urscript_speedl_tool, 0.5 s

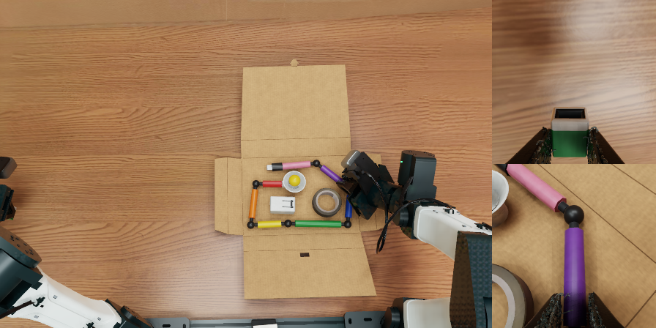R 207 871 290, -55 67 49, 65 -2 76, 13. L -497 818 210, 5 100 -1, 99 -5 -10, 19. Camera 895, -1 93 36, 100 1 0

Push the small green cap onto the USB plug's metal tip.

speedl(in_tool([0.000, 0.001, 0.000, 0.00, 0.00, 0.00]), a=5) # right
rq_move(255) # right
speedl(in_tool([0.059, 0.125, -0.049, 0.03, 0.00, 0.41]), a=5) # left
rq_move(236) # left
